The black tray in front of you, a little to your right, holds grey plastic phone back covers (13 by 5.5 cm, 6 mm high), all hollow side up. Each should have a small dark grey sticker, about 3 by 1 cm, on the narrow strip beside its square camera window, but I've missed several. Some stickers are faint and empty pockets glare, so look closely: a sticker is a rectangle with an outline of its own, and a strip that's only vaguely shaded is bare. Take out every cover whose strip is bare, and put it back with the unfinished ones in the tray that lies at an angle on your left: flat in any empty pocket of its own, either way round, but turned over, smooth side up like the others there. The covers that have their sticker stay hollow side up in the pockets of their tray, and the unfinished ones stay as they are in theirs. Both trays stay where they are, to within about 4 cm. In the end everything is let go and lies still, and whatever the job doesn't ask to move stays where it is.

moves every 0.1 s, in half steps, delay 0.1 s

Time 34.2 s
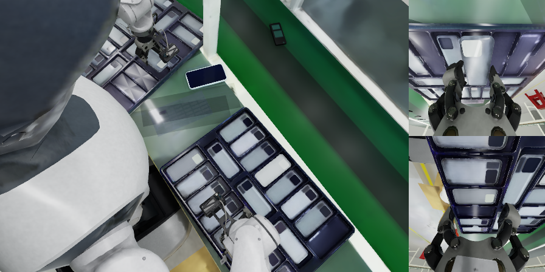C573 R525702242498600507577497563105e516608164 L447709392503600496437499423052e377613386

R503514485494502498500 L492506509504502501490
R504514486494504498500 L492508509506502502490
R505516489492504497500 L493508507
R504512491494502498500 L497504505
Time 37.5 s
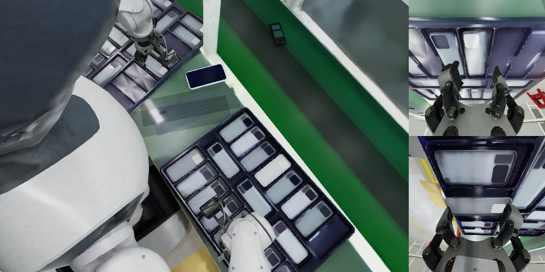C573 R525707239499600501578500562111e519610166 L445712393502600500436502423069e378615386

R501496503500500500509
R499498504500500500509
R502498504501500498509
R499498504503498499509
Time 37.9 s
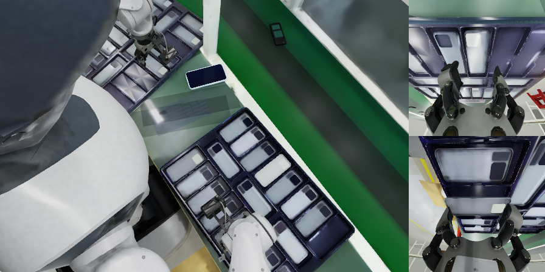C573 R526706239500600500579499561111e518609165 L446712393503600501436502423070e377614386

R498498503502498501509
R500500500500500500509
R502500501500500500509
R502500501500500500509
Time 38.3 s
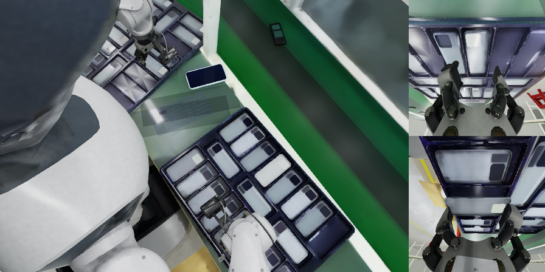C573 R526706239500600501579499562111e518609165 L446712393503600500436502424070e377614386

R500500500500500500509
R499486509505500503509 L505488492494498501500
R498472518513498506509 L513476484490496501500
R498464537522498510509 L528466475483492496500
R494462549526498512509 L534460467479490496500
R495464559528496511509 L539460466476488496500
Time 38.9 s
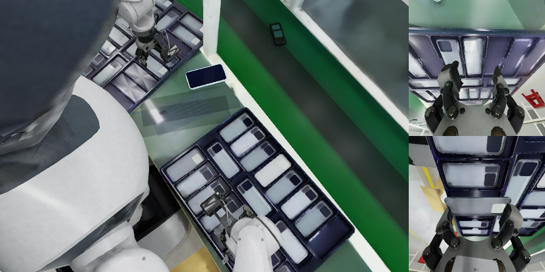C573 R524700245494599513577497563111e516607164 L449706388503599490439494421070e378614387

R496468562528496511509 L542464465476488496500
R496472562526498512509 L543466464476488496500
R496474562526496512509 L542466461474488495500
R491476566527496513509 L544468462474486495500
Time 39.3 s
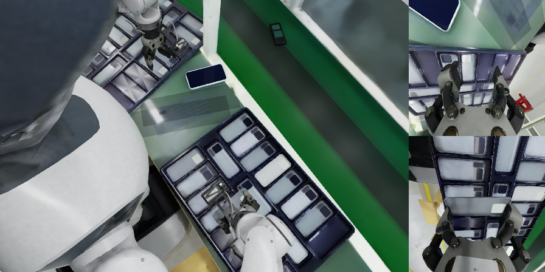C573 R522693258484593532576491564111e516607164 L457698379507596472445480419070e382616387

R492478564527496513509 L543470464473486497500
R491480566527496513509 L542472461472486496500
R491480566526496512509 L545472460470486495500
R489482564526496512509 L543474459469486496500
